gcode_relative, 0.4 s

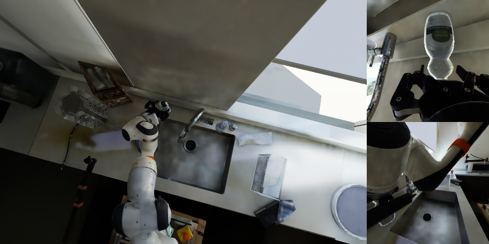R 741 182 175, 73 -30 -62, 38 93 0, 86. Camera 449 -28 1356, 19 5 -98, 27 -96 0

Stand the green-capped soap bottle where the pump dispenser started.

G91 G1 X-48.7 Y19.9 Z37.3 A0.0 B0.0 C0.0 S85.5
